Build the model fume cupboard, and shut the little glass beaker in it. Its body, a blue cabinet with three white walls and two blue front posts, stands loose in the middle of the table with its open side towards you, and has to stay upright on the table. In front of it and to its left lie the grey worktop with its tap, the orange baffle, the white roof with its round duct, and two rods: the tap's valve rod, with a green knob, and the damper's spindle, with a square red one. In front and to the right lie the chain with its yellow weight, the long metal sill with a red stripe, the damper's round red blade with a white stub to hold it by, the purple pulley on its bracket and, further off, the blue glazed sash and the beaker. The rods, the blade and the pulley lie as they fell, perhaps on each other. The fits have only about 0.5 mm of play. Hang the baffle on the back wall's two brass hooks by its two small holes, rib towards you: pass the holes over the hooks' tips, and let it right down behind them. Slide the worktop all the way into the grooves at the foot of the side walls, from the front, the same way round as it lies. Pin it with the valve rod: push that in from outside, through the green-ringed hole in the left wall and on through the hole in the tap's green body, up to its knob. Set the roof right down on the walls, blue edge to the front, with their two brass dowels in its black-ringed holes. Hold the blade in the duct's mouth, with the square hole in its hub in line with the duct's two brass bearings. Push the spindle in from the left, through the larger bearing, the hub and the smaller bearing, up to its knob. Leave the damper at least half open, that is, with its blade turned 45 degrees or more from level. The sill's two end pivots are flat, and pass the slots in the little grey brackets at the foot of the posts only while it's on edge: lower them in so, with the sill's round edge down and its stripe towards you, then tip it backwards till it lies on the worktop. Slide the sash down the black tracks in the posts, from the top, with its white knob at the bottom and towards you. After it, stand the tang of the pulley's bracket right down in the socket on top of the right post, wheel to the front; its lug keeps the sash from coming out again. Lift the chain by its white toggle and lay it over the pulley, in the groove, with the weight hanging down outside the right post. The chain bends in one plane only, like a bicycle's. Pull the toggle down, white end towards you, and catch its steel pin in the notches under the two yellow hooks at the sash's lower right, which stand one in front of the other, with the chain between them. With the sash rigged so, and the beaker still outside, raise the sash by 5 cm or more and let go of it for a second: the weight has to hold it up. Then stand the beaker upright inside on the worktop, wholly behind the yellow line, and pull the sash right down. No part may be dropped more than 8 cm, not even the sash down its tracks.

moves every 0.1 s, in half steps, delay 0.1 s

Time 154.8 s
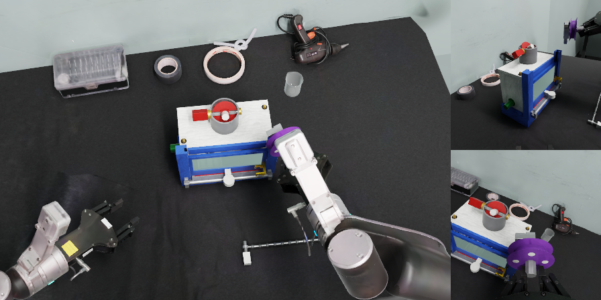C565 R529714356477546586590477537014e620703284 L456745340568531567570501429035e391667235

R484500500499528526490e418594453
R486504502501528526490e398612420
R490520499496528528490
R492524501496516518490
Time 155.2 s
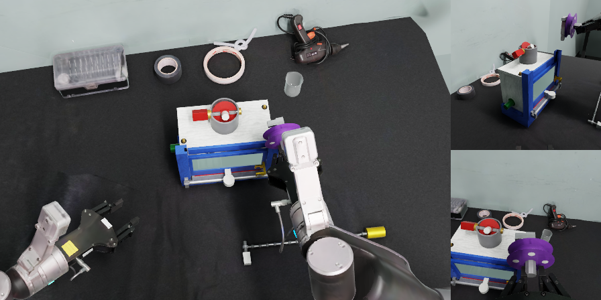C565 R526713358487541590598493518014e606718277 L456745340568531567570501429035e391667235

R495518505497506508490e463530461
R499514508e467526461
R499520506
R499518508498504502490
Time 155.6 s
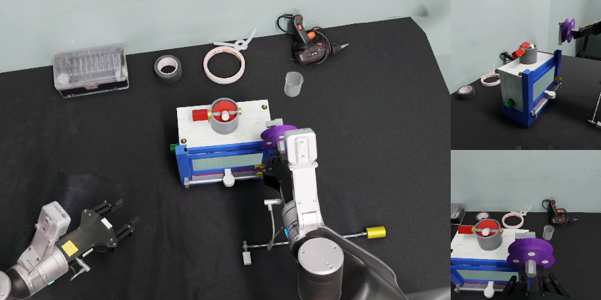C565 R525716359489541590599499513014e598725269 L456745340568531567570501429035e391667235

R501514508e477514475
R497508504e479514475
R498508498
hold
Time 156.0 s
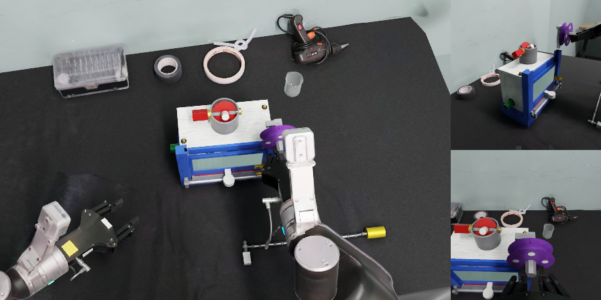C565 R525718360490542590599499511014e595727266 L456745340568531567570501429035e391667235

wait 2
R502502500
R502504498
R500504498e483510474
R500506498e478514467
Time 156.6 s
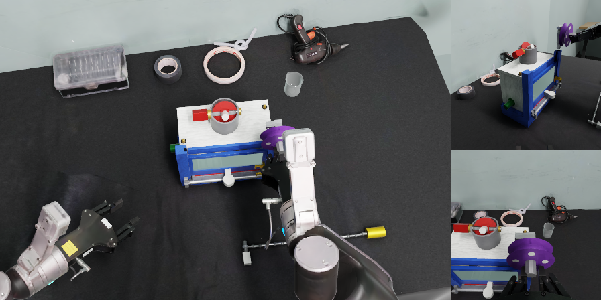C565 R526718360490541590599499511014e595727265 L456745340568531567570501429035e391667235

R499510496
R500506498
R500504500
R500504500e483508478
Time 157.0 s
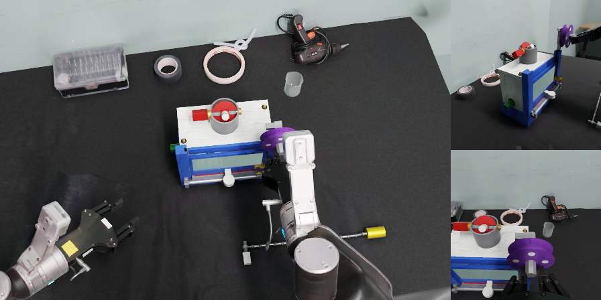C565 R526719359490542590599499511014e592728261 L456745340568531567570501429035e391667235

R500506500e479510473
R498512498
R500510500
R500506500
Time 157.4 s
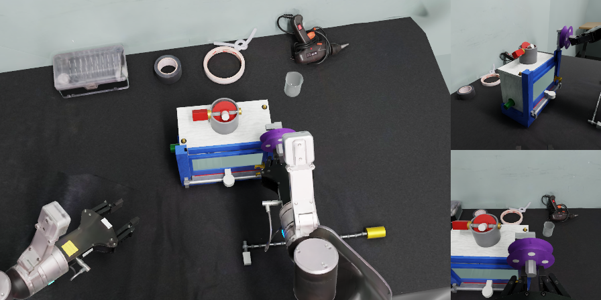C565 R525720359490542590599499511014e590729258 L456745340568531567570501429035e391667235

R500506500
R500508500e494504485
R500506498e494504487
R500506498
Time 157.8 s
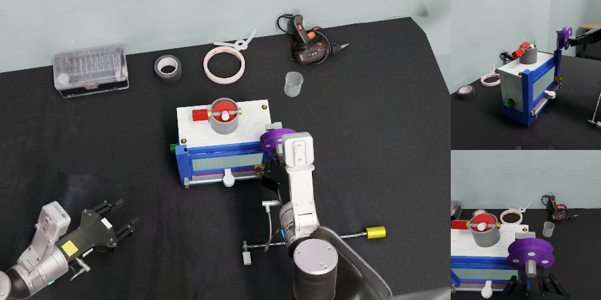C565 R526721360490541590599499511014e590730257 L456745340568531567570501429035e391667235

hold
hold
R500508500
R500514500
R500512500
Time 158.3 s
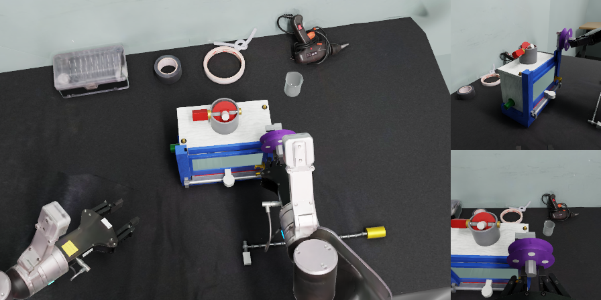C565 R526722360490542590599500511014e590730256 L456745340568531567570501429035e391667235

R500512500
R498514500498500500490
R498510500e493502491
R500504500498500500514
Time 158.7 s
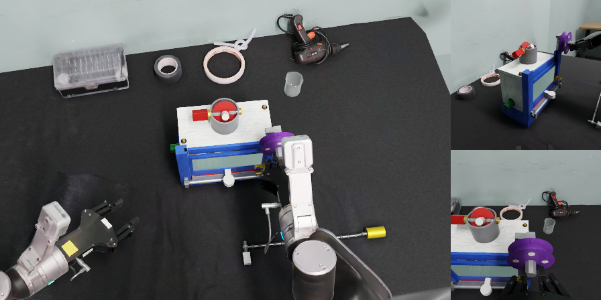C565 R525724360490542590599499511014e590730255 L456745340568531567570501429035e391667235

R500502500500500500514
R500500500500500500511
hold
hold
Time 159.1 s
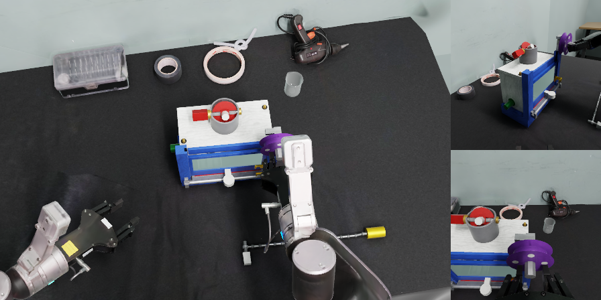C565 R526725360490543590599499511026e590730254 L456745340568531567570501429035e391667235

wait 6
R501488476500498500500
R504478452
R503476448505484493500
R502482456508472487500
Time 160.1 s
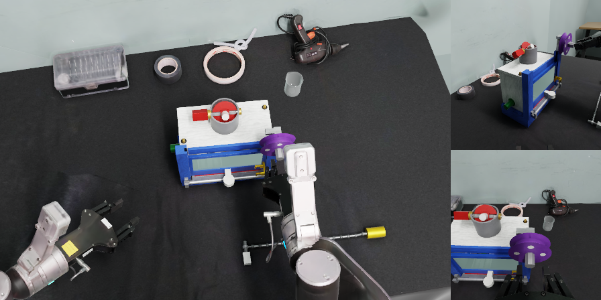C565 R526722354488543590599499514026e592730252 L456745340568531567570501429035e391667235

R506490473508468483500
R502496484509466481500
R503498490511466479500
R503498492513468480500
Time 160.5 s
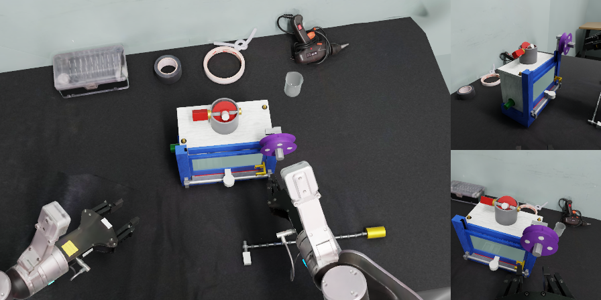C565 R525721348472540587592487536026e609724254 L456745340568531567570501429035e391667235

R501500490511468479500
R501502490511468479500
R501502490513468480500
R502506488511468477500
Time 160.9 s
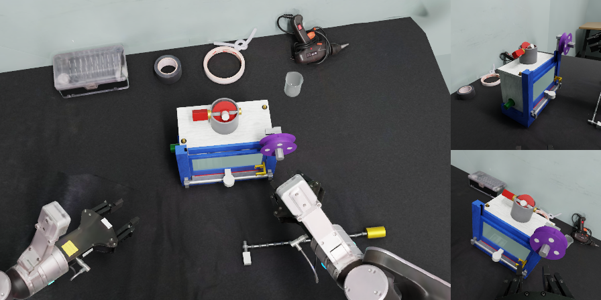C565 R524721346457539582579472555026e625713260 L456745340568531567570501429035e391667235

R500508486511470477500
R498506486511470477500
R496510483509470475500
R498510486511470475500
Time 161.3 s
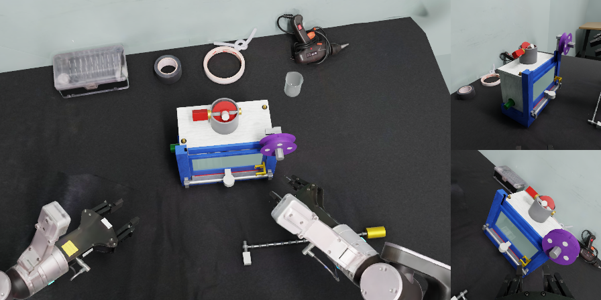C565 R524723342446541573560457568026e635701264 L456745340568531567570501429035e391667235

R496512483511470477500
R498516484509470475500
R496516483509472475500
R496516485511472475500
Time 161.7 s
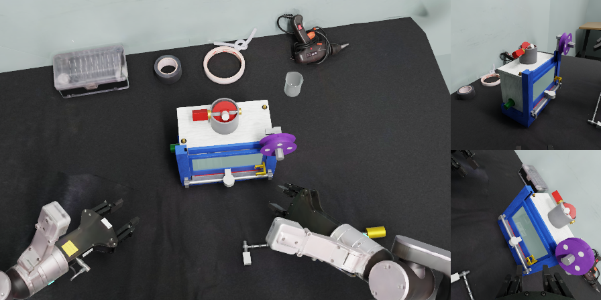C565 R522726338438546563535444575026e639692268 L456745340568531567570501429035e391667235

R494520483509472475500
R496520483510472473500
R492520481510472473500
R492520483509472475500
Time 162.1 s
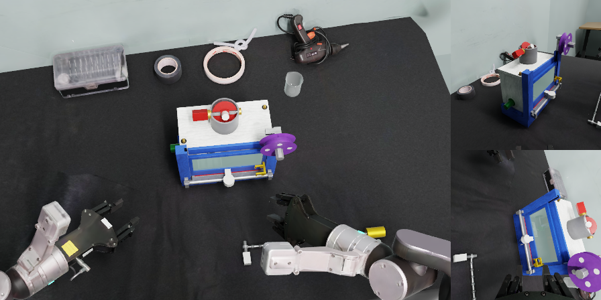C565 R521730334435554554508435576026e640687272 L456745340568531567570501429035e391667235

R490522483507472475500
R492522483507474475500
R490522483509474475500
R489524480510472473500
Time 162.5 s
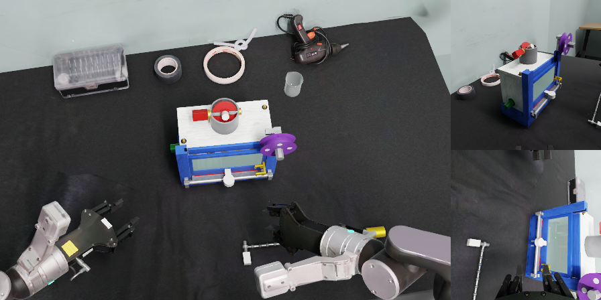C565 R519735330437564544481432571026e638686277 L456745340568531567570501429035e391667235

R489524480508472473500
R488522482507472475500
R488522484508474473500
R490524485508474473500
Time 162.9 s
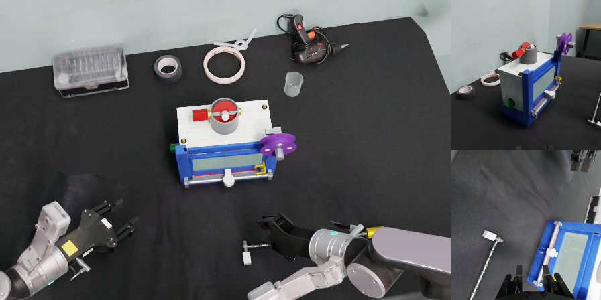C565 R518741326443574536455435561026e634686283 L456745340568531567570501429035e391667235

R488522486505472474500
R490524487506472473500
R489524490508474473500
R489524488508472473500
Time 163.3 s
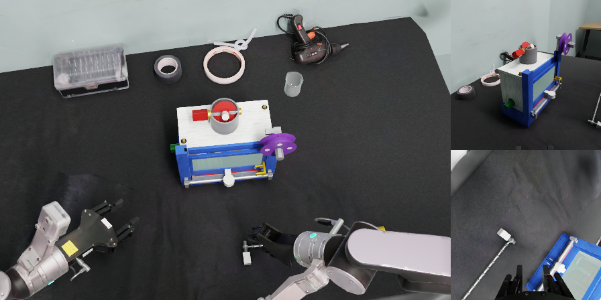C565 R516745323451582530435443550026e628686291 L456745340568531567570501429035e391667235

R491524491508472473500
R491522491508474473500
R493522493508474473500
R493522495508472471500
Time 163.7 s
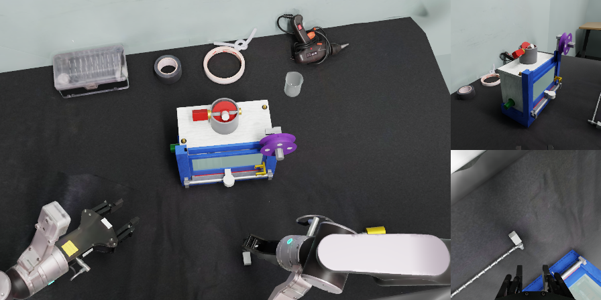C565 R515751320464590525415457531026e618685300 L456745340568531567570501429035e391667235

R494520497508472471500e441466549
R492518497508474473500e439456550
R497518504508474471500
R497518504508472471500
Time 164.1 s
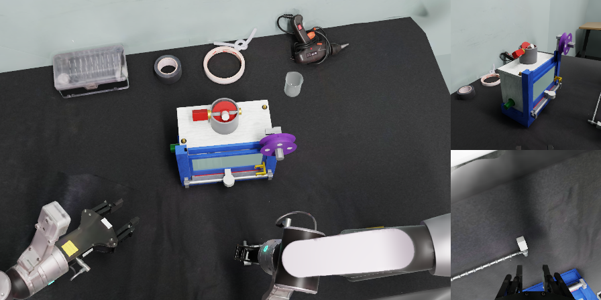C565 R514756318478595523404475512026e607680309 L456745340568531567570501429035e391667235

R497516504508472471500
R497516506510474471500e427448535
R497514508507482481500e442442528
R500510514508490489500
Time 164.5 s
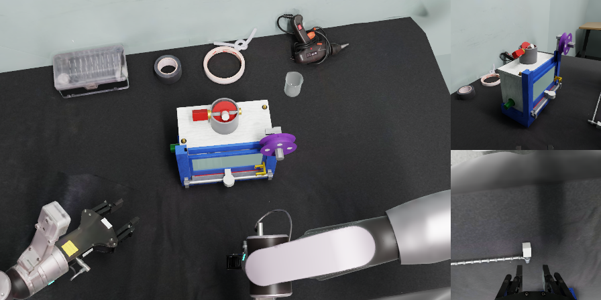C565 R513760318492597525400493494026e595675314 L456745340568531567570501429035e391667235

R505512511505494493500
R501514506503494494500e473470508
R501514508501496494500e468460510
R502506512505496495500
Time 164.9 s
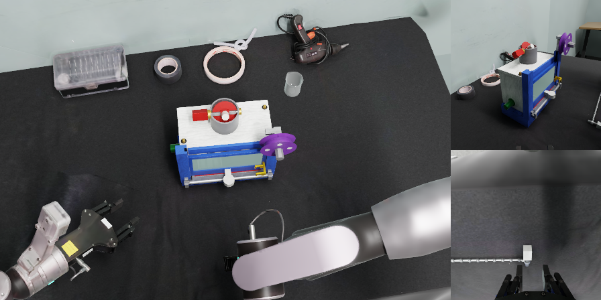C565 R513762319495596526401498489026e589669317 L456745340568531567570501429035e391667235

R503502508
Re494488501
Re496488501
hold
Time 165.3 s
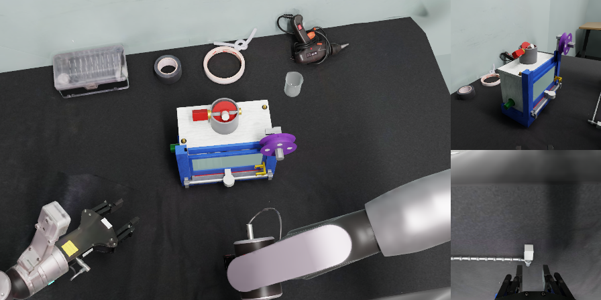C565 R513763320496596527401500488026e586666317 L456745340568531567570501429035e391667235

hold
hold
R501516504
R501528508
R501528506e482490502
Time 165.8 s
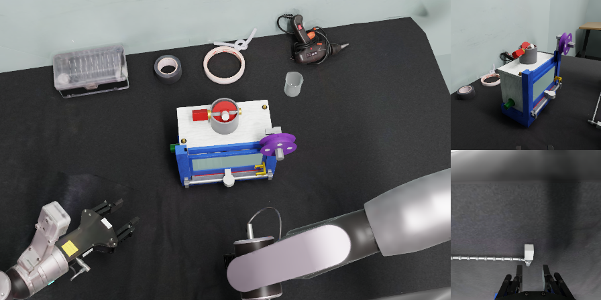C565 R513764321496596528401500488026e586665317 L456745340568531567570501429035e391667235

R499522504e477482503
R501516510
R501516510
R501514506
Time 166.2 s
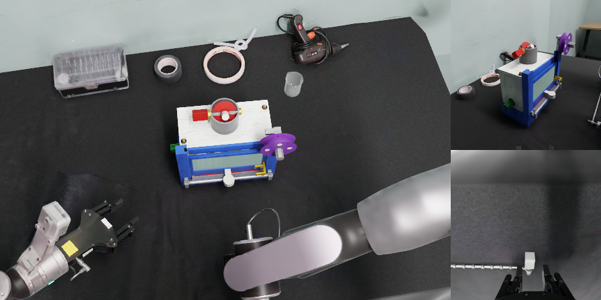C565 R513769322496596528401500488026e583664318 L456745340568531567570501429035e391667235

R499514504e486490502
R500516502e484488502
R501514508
R501510506
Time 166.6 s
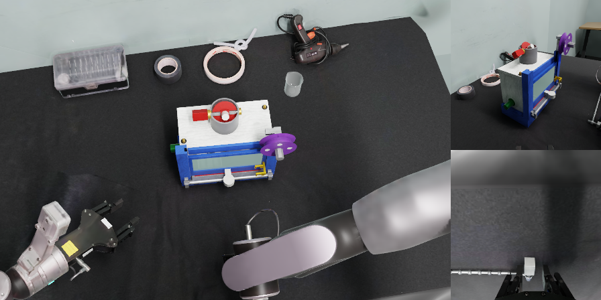C565 R513772322496596528401500488026e581664318 L456745340568531567570501429035e391667235

R500504502498500500475
R500502500498500500475
R500500502500500500486
R500500502500500500488
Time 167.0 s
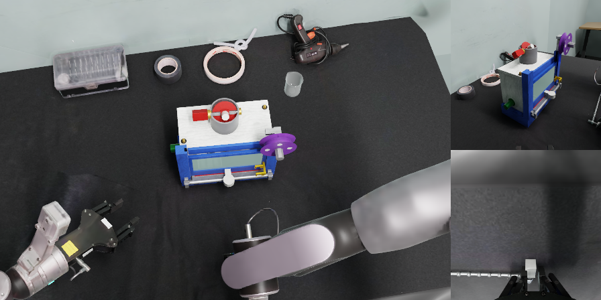C565 R513772323497596527401500488013e581664318 L456745340568531567570501429035e391667235

R500500502500500500488
R500500500500500500488
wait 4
R500474500
R500448500
R499414504
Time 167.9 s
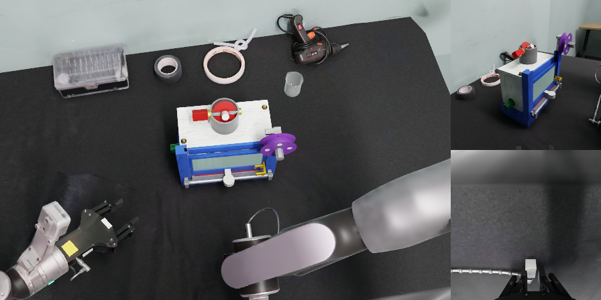C565 R513770322497596527401501488014e581661318 L456745340568531567570501429035e391667235

R501394504
R503382506e528410490
R507378507e528402484
R517376512
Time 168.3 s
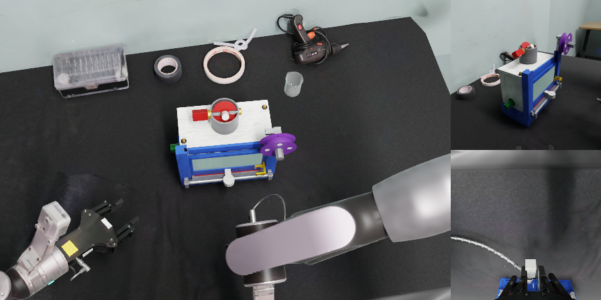C565 R514753322498597525401501488014e585651317 L456745340568531567570501429035e391667235

R522380513
R531388512e554416461
R539396511e555414453
R550406517
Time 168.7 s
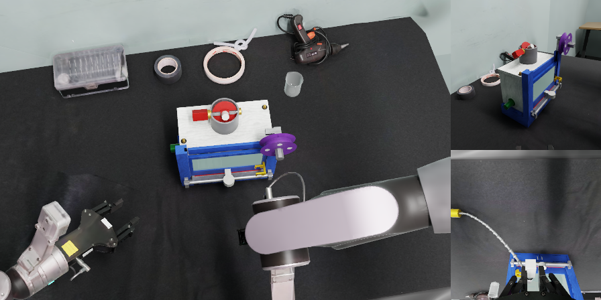C565 R520728322497597525401500487014e596633311 L456745340568531567570501429035e391667235

R556416516
R561430514e570454443
R563440512e567456436
R567452515
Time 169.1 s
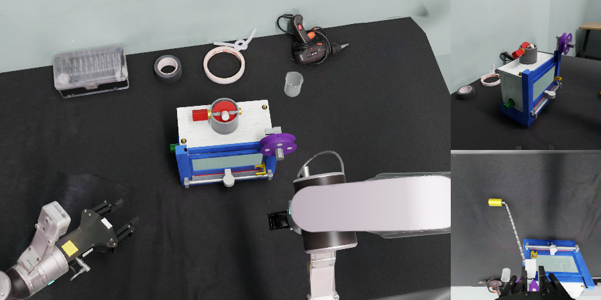C565 R531713324497597526401500487014e608623301 L456745340568531567570501429035e391667235

R565460513
R551462509e547482448
R537460507e531472450
R519462527
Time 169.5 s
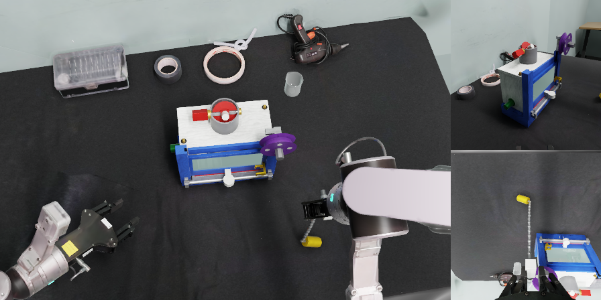C565 R543705326497596526401500487014e618620292 L456745340568531567570501429035e391667235

R502468545
R493482564e474476501
R492494572e465474507
R497496566
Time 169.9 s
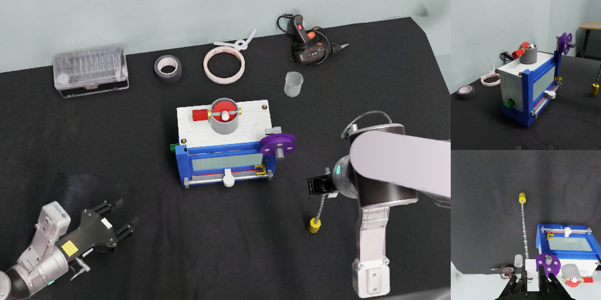C565 R543700335496596526401500487014e617616290 L456745340568531567570501429035e391667235

R495498564
R494500562
R495500556
R496500542e478496511
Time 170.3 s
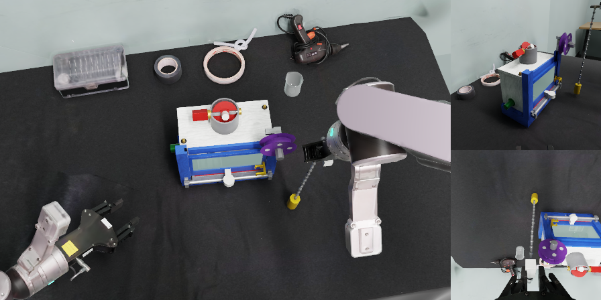C565 R542700346497596527401500487014e612615293 L456745340568531567570501429035e391667235

R497502534e481494508
R500500530
R499498526502502500490
R497500520
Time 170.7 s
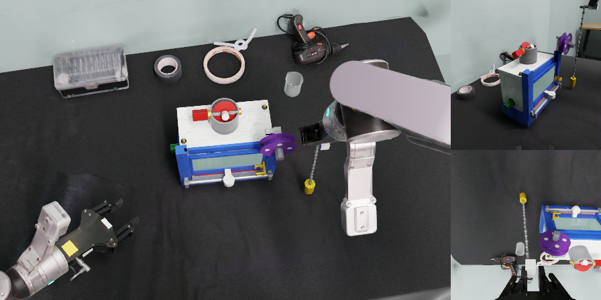C565 R541700353497596527401500488014e608615295 L456745340568531567570501429035e391667235

R498500518
R498500518
R498500518
R498500516
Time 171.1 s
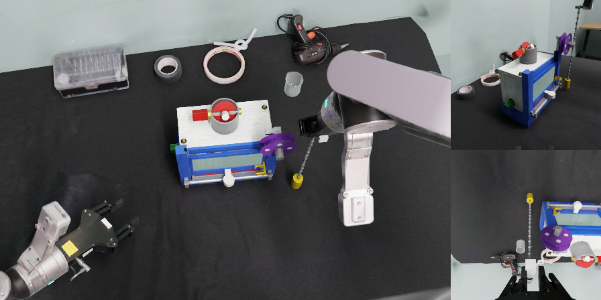C565 R541700357497596527401500488014e606615296 L456745340568531567570501429035e391667235

R498500512
R499498506
hold
hold
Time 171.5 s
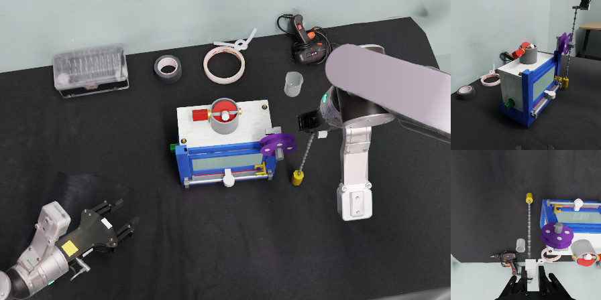C565 R541700358497596527401500488014e606616297 L456745340568531567570501429035e391667235

hold
hold
hold
hold
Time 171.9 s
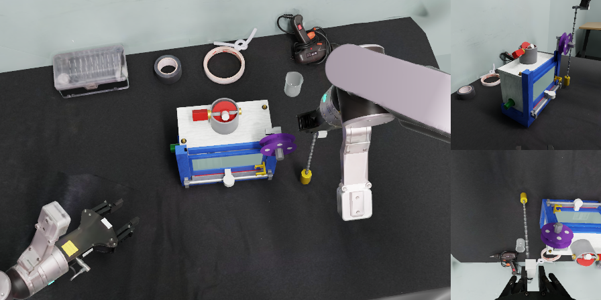C565 R540700358497596527401500488014e606616297 L456745340568531567570501429035e391667235

hold
hold
hold
hold
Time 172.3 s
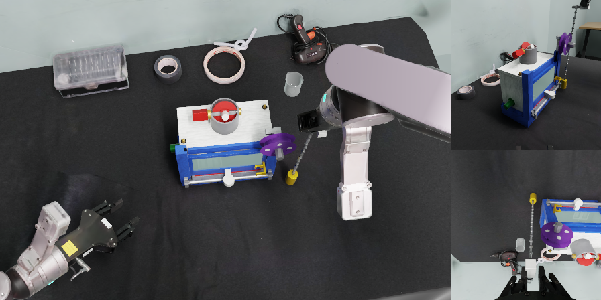C565 R540700358497596528401500488014e606616297 L456745340568531567570501429035e391667235

hold
hold
hold
hold
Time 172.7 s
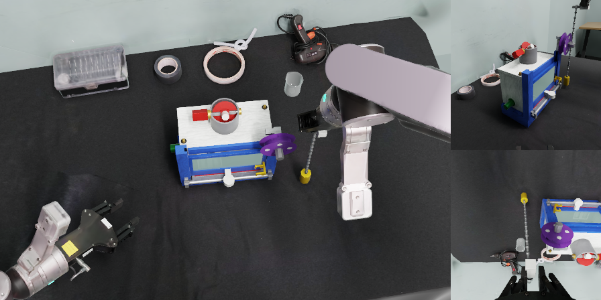C565 R540700358497596528401500488014e606616297 L456745340568531567570501429035e391667235

hold
hold
hold
hold
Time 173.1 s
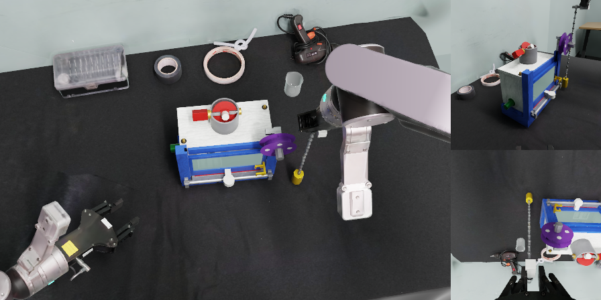C565 R540700358497596528401500488014e606616297 L456745340568531567570501429036e391667235

hold
hold
hold
hold
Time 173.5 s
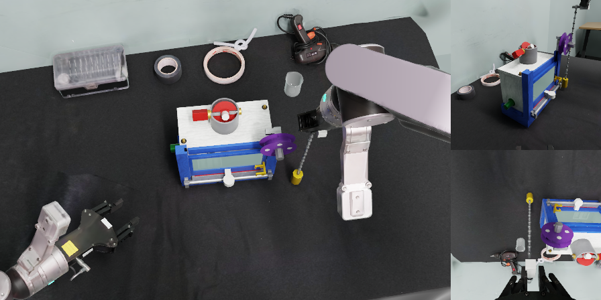C565 R540700358497596528401500488014e606616297 L456745340568531567570501429036e391667235

hold
hold
hold
hold
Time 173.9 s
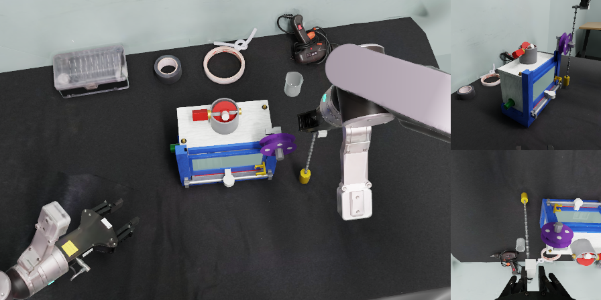C565 R540700358497596528401500488014e606616297 L456745340568531567570501429036e391667235

hold
hold
hold
hold
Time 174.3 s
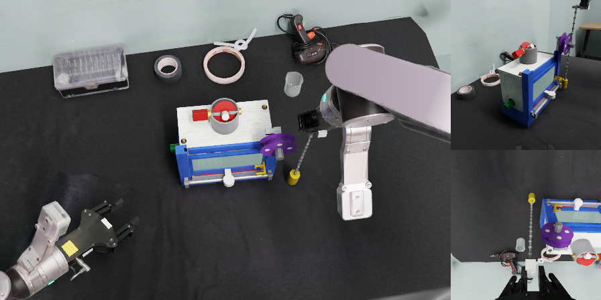C565 R540700358497596528401500488014e605616297 L456745340568531567570501429036e391667235

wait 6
R488502498
R478504495
R463510493
R455514492
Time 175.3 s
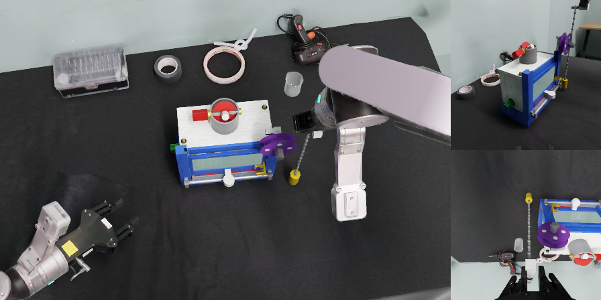C565 R538700358497596528401500488014e603615298 L456745340568531567570501429036e391667235

R445518491
R441522492
R435528491
R433534491
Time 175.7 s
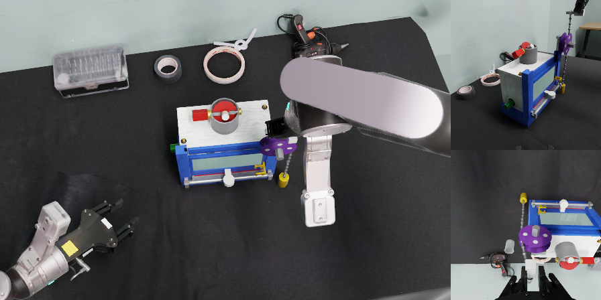C565 R527704357497596528401500489014e595616301 L456745340568531567570501429036e391667235

R451526491
R459536492
R454550494
R459550490
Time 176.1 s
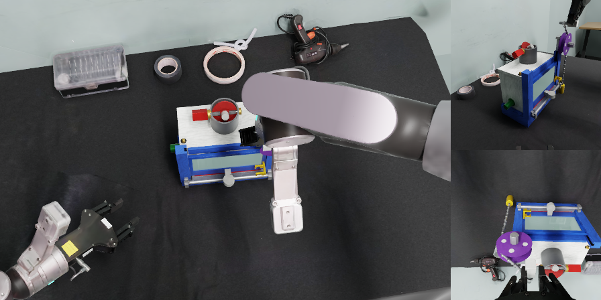C565 R518710356497596528401500489014e587618305 L456745340568531567570501429036e391667235

R471556492
R476566497
R483566494
R491566495
